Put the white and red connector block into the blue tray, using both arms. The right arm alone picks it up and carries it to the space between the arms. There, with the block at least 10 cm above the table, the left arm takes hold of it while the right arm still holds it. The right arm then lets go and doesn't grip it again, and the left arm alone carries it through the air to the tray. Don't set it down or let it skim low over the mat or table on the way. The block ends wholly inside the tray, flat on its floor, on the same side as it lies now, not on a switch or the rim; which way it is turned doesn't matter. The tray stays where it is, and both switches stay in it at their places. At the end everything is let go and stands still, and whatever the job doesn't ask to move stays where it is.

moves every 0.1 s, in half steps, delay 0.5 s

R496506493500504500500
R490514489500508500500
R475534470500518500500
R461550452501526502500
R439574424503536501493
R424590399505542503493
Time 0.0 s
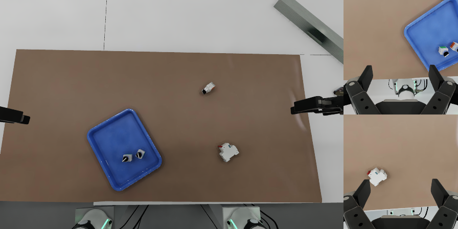C581 R602607269505600499600495496087e604555153 L396602260501600492600498496088e401557149

R412602375506550504490
R408610362506554506500
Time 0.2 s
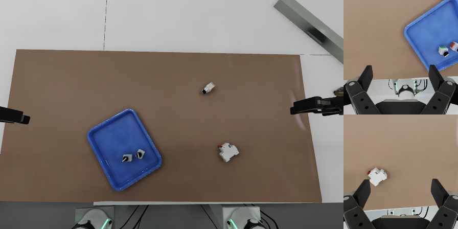C581 R601608269505600498600495494087e604555153 L396602260501600492600498496088e401557149

R406614356506558506493
R408618358508560506500
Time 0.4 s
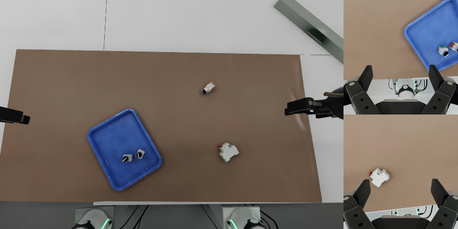C581 R598613267505600496599494486087e604555151 L396602260501600492600498496088e401557149

R413622365508562506494
R419626371508562506500
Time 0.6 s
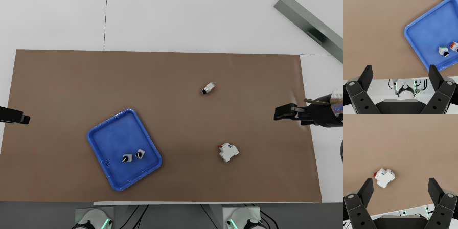C581 R594619263506600496597494478080e604554147 L396602260501600492600498496088e401557149

R431624388508560506500
R442620403508558506500
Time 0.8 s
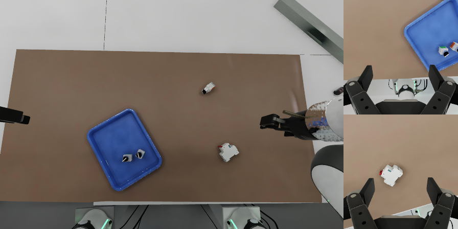C581 R585629253504600496592494461077e604553138 L396602260501600492600498496088e401557149

R458608425508552504500
R468598441508546504500
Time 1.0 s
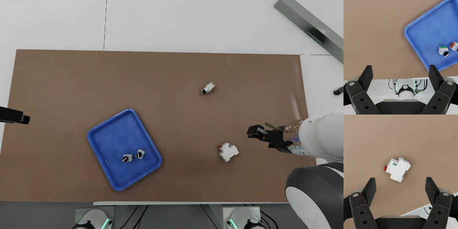C581 R579639244504600496585495448073e604554131 L396602260501600492600498496088e401557149

R478580459506536504500
R484566472506530504500
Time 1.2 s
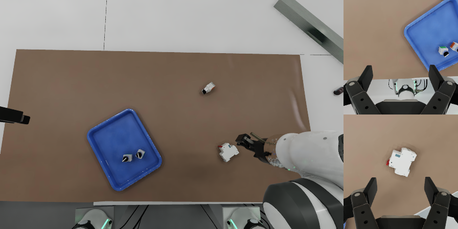C581 R573649236503600496577496436071e604554126 L396602260501600492600498496088e401557149

R488546483504520505500
R490532489504514505500
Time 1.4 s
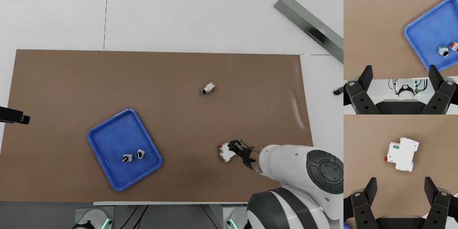C581 R570656232502600497570496428071e603554124 L396602260501600492600498496088e401557149

R489518493501508504500
R489510497501506504500
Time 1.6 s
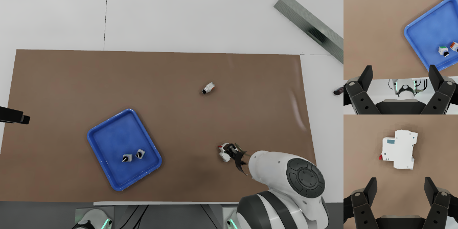C581 R568664228502600498562497421071e603554124 L396602260501600492600498496088e401557149

R487504498501506504500
R487504498501506504500
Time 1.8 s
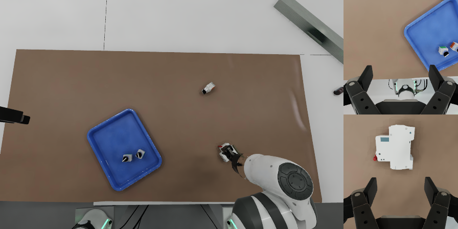C581 R568670226502600499556498417071e602554123 L396602260501600492600498496088e401557149

R487504498501506504500
R487504498
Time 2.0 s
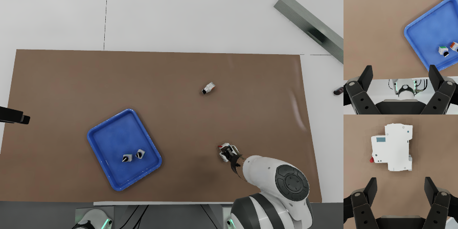C581 R568671225502600499555498416071e602554123 L396602260501600492600498496088e401557149

R491504497
R495502497
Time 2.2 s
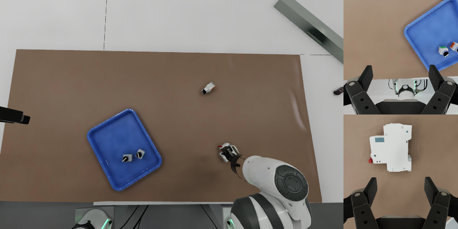C581 R568672225502600499555498416071e602554123 L396602260501600492600498496088e401557149

hold
hold
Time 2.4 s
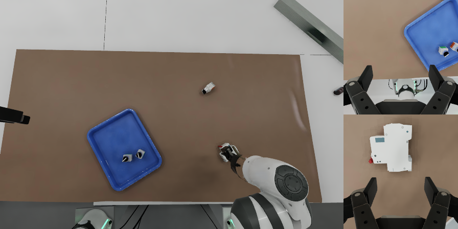C581 R568672225501600499554499416071e602554123 L396602260501600492600498496088e401557149

hold
hold
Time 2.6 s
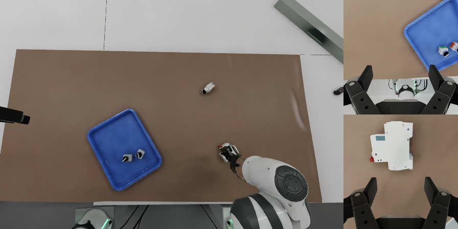C581 R567672225500600500553500415071e602554123 L396602260501600492600498496088e401557149

R500508500500498500500
R502518499
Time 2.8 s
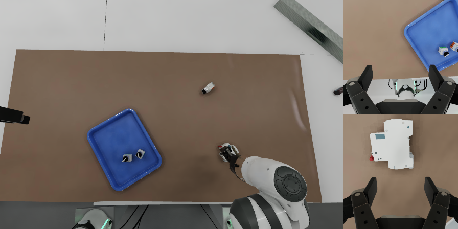C581 R566672225500600500552500415071e602554123 L396602260501600492600498496088e401557149

R502540499500496500500
R502560499
R502570499
R502570499497494499500
R503558503497494499500
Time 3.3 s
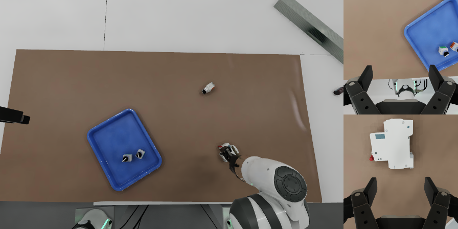C581 R566673225500600500552500415071e602554123 L396602260501600492600498496088e401557149

R506544506
R509530509
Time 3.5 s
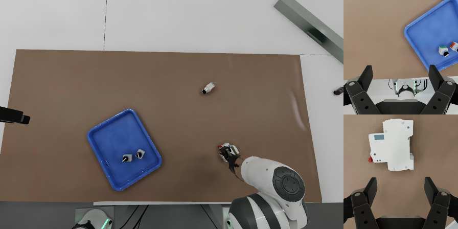C581 R567675225500600501552501415071e602554125 L396602260501600492600498496088e401557149

R514522510
R514512510
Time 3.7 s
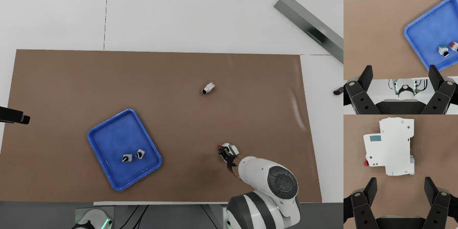C581 R567680225500600501552501415071e601554127 L396602260501600492600498496088e401557149

R513506508499494498500
R513502506501494497500
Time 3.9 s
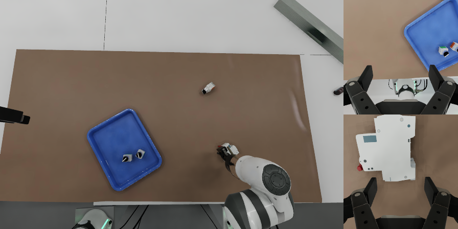C581 R567685225500600500552500415071e600554131 L396602260501600492600498496088e401557149

R513500506501494497500
R513500506501494497500
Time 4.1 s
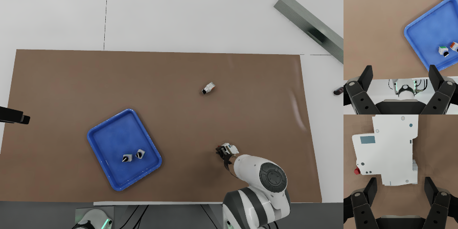C581 R566687225499600500552500415071e600554133 L396602260501600492600498496088e401557149

R513500506499494498500
R512502504499494498500
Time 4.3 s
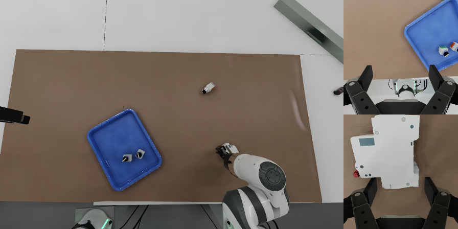C581 R567688225499600500552500414071e600554135 L396602260501600492600498496088e401557149

R510502505499494498500
R508502504499496498460
R505500503499496498460
R503500501499498498460
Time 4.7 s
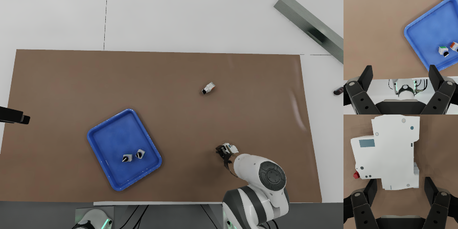C581 R567688225499600500552500415071e600554135 L396602260501600492600498496088e401557149

R501500502500500500460
R500500500500500500460
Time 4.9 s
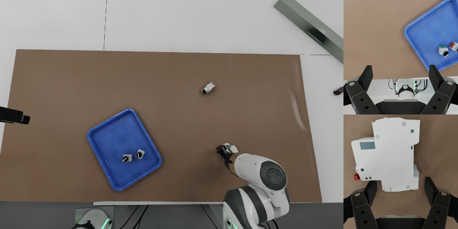C581 R568688226499600500553500415071e600554135 L396602260501600492600498496088e401557149

R500500500500500500460
R500500500500500500460
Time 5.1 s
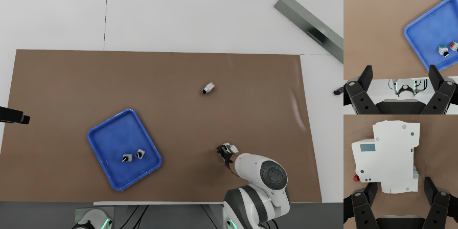C581 R568688226500600500554500416062e600554135 L396602260501600492600498496088e401557149

hold
hold
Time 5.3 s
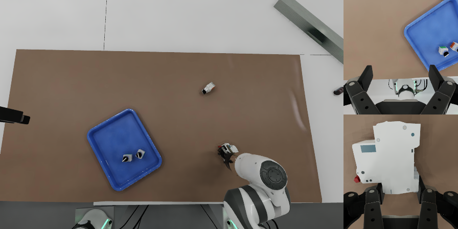C581 R568688226500600500554500416046e600554135 L396602260501600492600498496088e401557149

hold
hold
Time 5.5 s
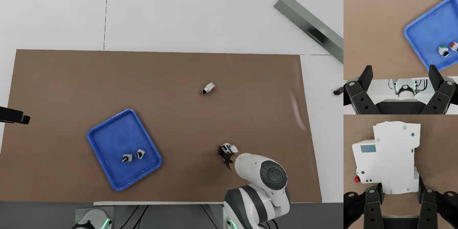C581 R568688226500600500554500416046e600554135 L396602260501600492600498496088e401557149

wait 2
R496500499
R496500499
R496500499
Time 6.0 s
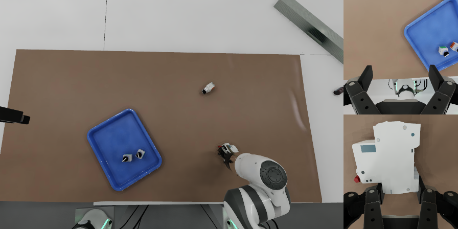C581 R569688226500600500554500416046e600554135 L396602260501600492600498496088e401557149

R496500499
R496500499
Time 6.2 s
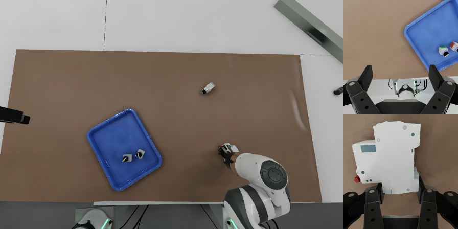C581 R569688226500600500554500416046e600554135 L396602260501600492600498496088e401557149

R496500499
R496500499
R496500499
R496500499
R496500499
R496500499
R496492499 L504502501502502499500
R496486499 L510504499502506499500
R498468501500496500490 L525512498506514500500
R501448502500492500490 L539518497510520499500
R505418503500478500490 L559530495514530497500
R507390502502464499490 L575536485518536496500
R503362503504446501490 L595544477522544495500
R499342503504434501490 L608550468523548494500
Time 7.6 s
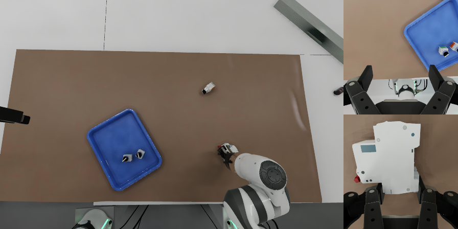C581 R568688226500600500555500417046e600554135 L397602260501600493600498494088e401557149

R482336508506420500490 L619554465525552492500
R467340515506410500490 L622558461526556489500
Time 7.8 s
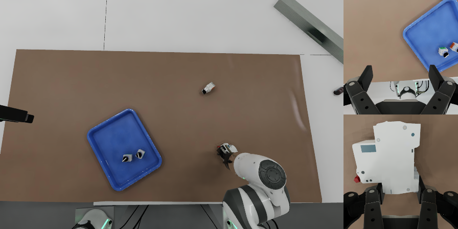C581 R567686226500600498558499419046e600554134 L400604262501600495599499489088e402557148

R444362529504398501490 L623560463527560487500
R427382539504390499490 L621562464527562485500
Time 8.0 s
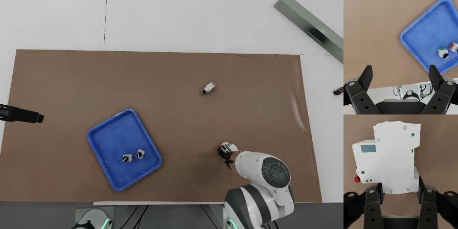C581 R566681227500600497565498424046e601554132 L404606263501600498598499482088e402557147

R408412552501382497490 L621562464525562481500
R394438563499378498490 L621560466525562479500
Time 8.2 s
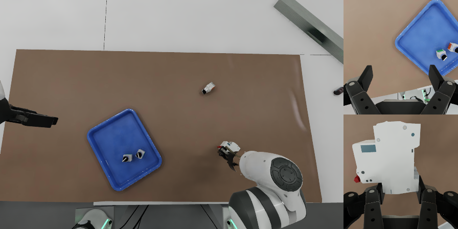C581 R565668228499600498580499440046e603554127 L415610263503600504594499467088e403556141

R385464572499376496490 L620558468524562477500
R381480580497374497490 L620556468524562477500
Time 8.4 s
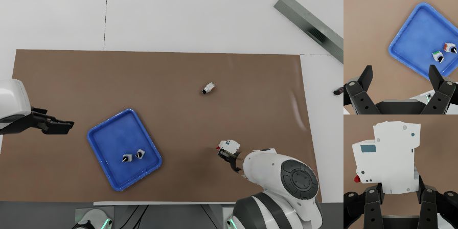C581 R561660229499600499590500456046e604554125 L422614262505600508590499457088e403556138

R382486582496374495490 L614552470521560476500
R382484582496376495490 L611550471520558477500
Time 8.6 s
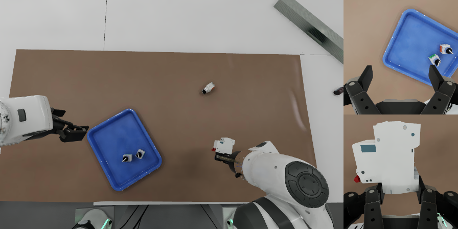C581 R555652231499600501599501484046e605554126 L431618261511599513582499443088e403556134

R389480577499380496490 L599544475515554476500
R393478572499386498490 L593542482513550477500
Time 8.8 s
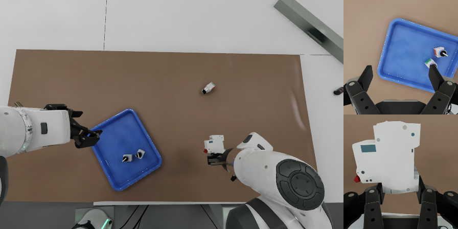C581 R547647234499600502599501516046e604554131 L441623260518597516572498431088e403556132

R407476563499394498490 L585540489510544480500
R418474557499400498490 L578538493508540480500
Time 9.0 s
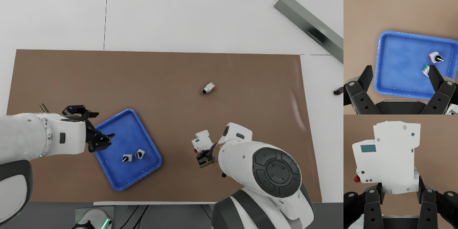C581 R537646239499600501588501547046e600554139 L450627259526595517560498420088e402556132

R432474548499414498490 L570534496507532483500
R441474545499424498490 L563528498506528485500
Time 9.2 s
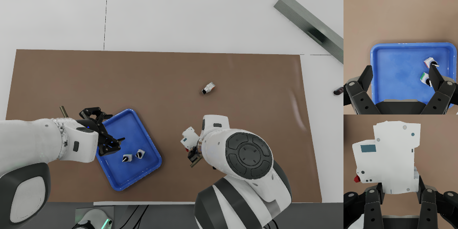C581 R526647246499600500563500577046e594555150 L461632257536592517544499410088e402556132

R453474537499440498490 L551520500505518490500
R462474532499452498490 L545512502504512492500
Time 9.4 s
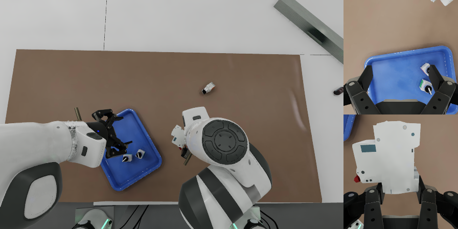C581 R518647250499600500539500592046e590557156 L467634255543589514533499406088e402556134

R475476525499470498490 L535504505504506494500
R485476520502482499490 L529498505504504494500
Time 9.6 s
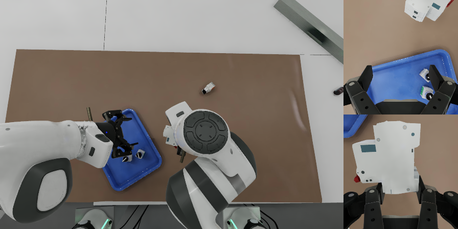C581 R513646253499600500521500598046e587559160 L471637255546588511526499404088e403556136

R496476514502490499490 L521496506504504494500
R505476509 L516494505503504495500
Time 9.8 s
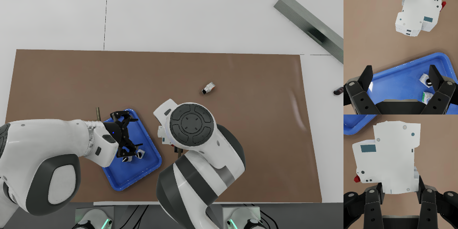C581 R508646256499600500498500600046e584562165 L476640254550586508519499402088e404556139

R508476506 L513494506503502495500
R510476505 L513494506
